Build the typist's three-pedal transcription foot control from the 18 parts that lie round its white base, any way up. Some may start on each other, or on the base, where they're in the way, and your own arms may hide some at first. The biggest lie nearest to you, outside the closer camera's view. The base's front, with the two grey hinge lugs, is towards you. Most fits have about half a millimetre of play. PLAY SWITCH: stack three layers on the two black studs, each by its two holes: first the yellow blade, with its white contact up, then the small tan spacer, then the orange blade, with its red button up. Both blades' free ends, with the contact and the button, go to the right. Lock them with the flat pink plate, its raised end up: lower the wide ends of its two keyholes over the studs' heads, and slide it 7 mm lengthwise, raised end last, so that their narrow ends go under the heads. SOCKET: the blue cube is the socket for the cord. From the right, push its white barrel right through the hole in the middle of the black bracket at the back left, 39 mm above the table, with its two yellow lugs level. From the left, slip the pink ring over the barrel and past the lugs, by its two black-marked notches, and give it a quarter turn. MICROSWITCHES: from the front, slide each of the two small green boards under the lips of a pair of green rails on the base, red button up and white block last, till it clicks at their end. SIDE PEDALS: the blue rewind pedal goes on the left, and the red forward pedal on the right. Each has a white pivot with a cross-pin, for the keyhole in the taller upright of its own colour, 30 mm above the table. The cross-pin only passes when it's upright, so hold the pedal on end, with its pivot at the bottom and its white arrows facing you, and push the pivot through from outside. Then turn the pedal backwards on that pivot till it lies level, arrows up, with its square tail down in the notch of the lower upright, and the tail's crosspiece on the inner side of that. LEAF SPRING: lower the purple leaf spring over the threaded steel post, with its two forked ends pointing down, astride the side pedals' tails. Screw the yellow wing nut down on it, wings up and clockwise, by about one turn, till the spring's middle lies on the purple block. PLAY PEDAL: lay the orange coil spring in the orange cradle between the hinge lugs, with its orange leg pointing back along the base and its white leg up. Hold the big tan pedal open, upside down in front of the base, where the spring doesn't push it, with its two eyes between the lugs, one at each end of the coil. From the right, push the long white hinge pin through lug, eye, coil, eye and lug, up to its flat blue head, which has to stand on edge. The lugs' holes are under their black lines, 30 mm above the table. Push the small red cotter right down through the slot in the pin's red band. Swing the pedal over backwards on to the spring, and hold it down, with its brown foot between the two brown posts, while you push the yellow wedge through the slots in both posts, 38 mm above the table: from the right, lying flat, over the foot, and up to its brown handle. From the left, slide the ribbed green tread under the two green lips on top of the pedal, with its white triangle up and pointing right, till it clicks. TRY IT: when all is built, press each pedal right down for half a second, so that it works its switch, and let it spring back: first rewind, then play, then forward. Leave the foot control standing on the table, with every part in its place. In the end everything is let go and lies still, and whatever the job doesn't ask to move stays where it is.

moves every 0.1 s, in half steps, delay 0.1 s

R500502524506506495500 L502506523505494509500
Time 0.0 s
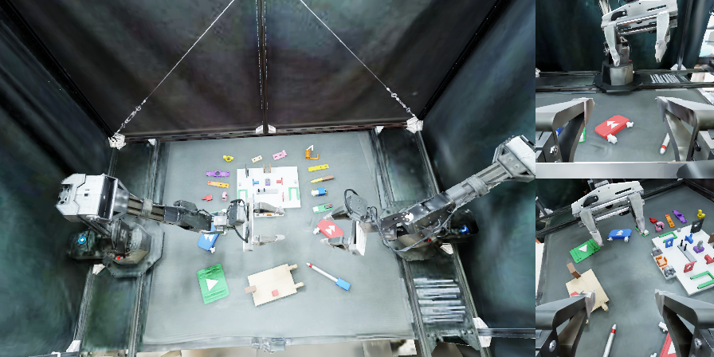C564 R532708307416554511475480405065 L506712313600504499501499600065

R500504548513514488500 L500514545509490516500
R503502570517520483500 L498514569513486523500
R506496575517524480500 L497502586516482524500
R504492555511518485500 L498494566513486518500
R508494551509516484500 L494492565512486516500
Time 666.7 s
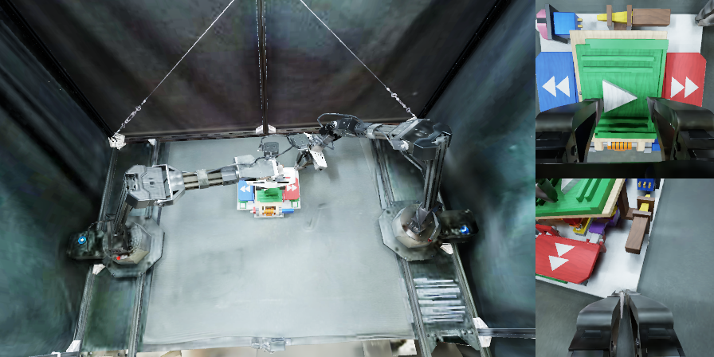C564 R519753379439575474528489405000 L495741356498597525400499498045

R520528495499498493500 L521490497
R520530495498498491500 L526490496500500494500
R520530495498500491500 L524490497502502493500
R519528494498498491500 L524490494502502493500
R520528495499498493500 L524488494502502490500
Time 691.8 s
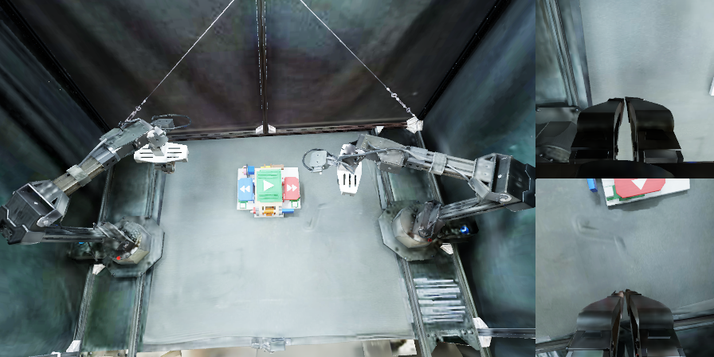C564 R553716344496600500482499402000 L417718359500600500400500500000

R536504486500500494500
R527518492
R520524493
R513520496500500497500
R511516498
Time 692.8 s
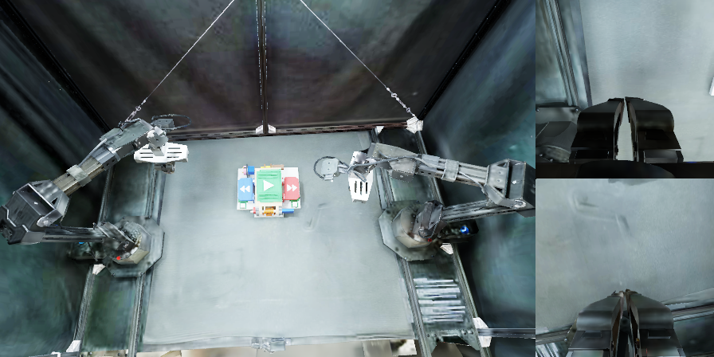C564 R560721341499600500482500402000 L417718359500600500400500500000

R500508500
R501506501
R501504501
hold
R501504501
R501504501
R501504501
R501504501
hold
R500504500
R501504501
R501504501
R501504501
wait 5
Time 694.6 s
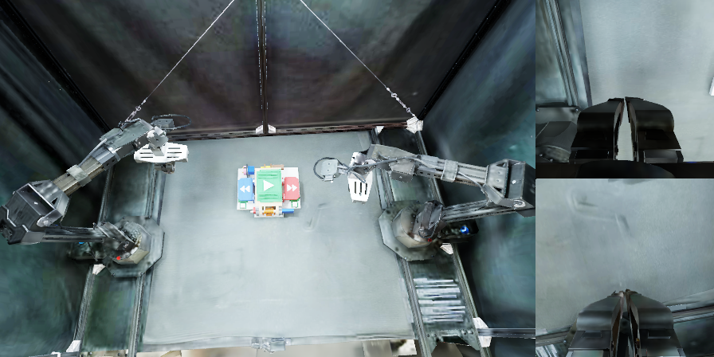C564 R560722341499600500482500402000 L417718359500600500400500500000

hold
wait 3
R500500500500500500540 L500500500499500501540
R500500500500502500540 L500500500499500501540
R500500500500500500540 L500500500500500500540
R500500500500500500534 L501500501500500500535
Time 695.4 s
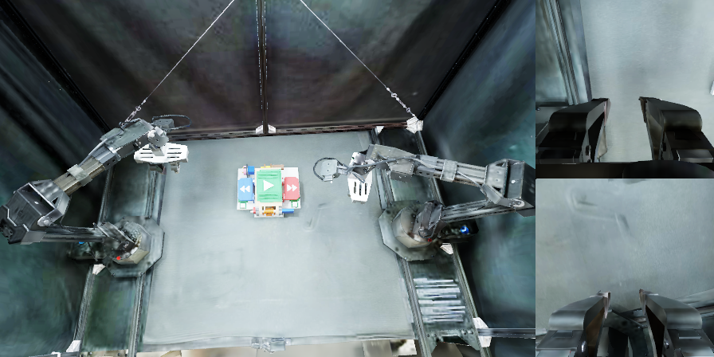C564 R560722341500600500482500402037 L416718358500600499400500500036

R500500500500500500521 L501498501500500500522
R500498500500500500508 L499498501500500500509
L501498501
hold
hold
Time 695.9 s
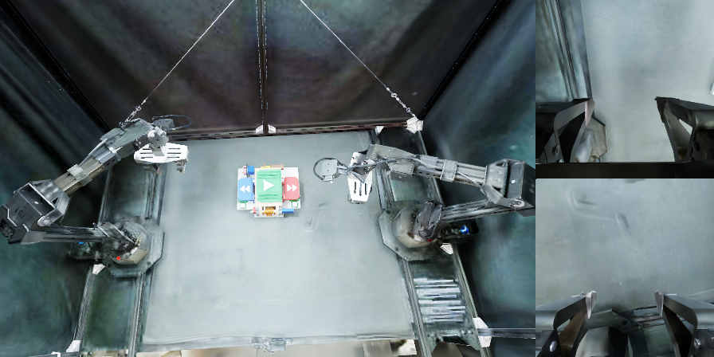C564 R561722341500600500482500402064 L416718358500600499400500500064

hold
hold
hold
hold
hold
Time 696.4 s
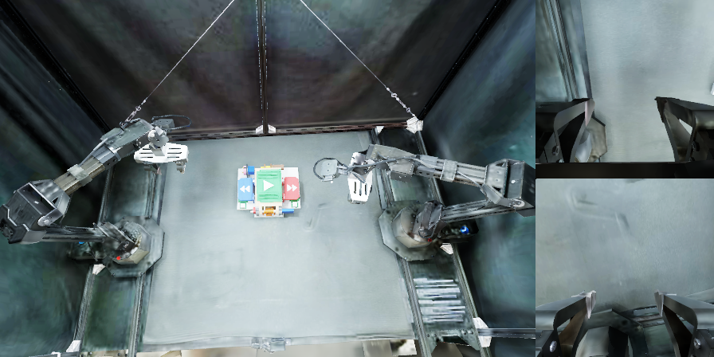C564 R561722341500600500482500402064 L416718358499600499400499500064

hold
hold
hold
hold
hold
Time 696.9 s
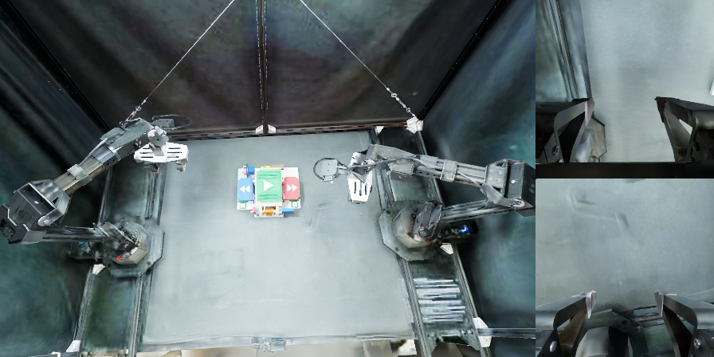C564 R561722341500600500482500402064 L417718359500600500400500500064

done
